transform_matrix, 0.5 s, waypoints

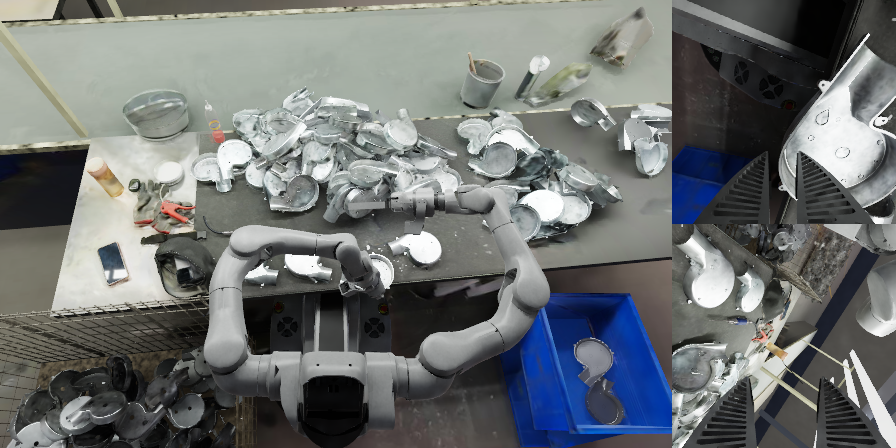R 521 -62 345, 8 96 -27, -50 28 82, 78. L 352 -163 39, 11 -30 -95, 94 35 0, 30. Camera -107 13 1402, 47 -1 -88, 2 -100 2
right matrix: -0.863 -0.498 0.080 0.521 -0.071 0.277 0.958 -0.062 -0.500 0.821 -0.274 0.345; gripper: 0.078
left matrix: -0.330 0.937 0.114 0.352 0.886 0.349 -0.304 -0.163 -0.325 0.000 -0.946 0.039; gripper: 0.030

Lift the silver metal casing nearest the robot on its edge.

right matrix: -0.863 -0.499 0.080 0.520 -0.071 0.277 0.958 -0.062 -0.500 0.821 -0.274 0.345; gripper: 0.080
left matrix: -0.331 0.937 0.112 0.352 0.885 0.349 -0.307 -0.166 -0.327 -0.002 -0.945 0.031; gripper: 0.029
